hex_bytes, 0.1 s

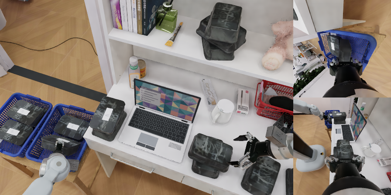R 325 859 336, -50 82 26, 44 -2 90, 102. L -444 1097 457, -32 70 64, -23 59 -77, 49. Camera 1003, 0 82 57, 100 0 0

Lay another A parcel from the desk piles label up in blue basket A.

7F380E7FC80080080000080681481E7FE7E6811F0C
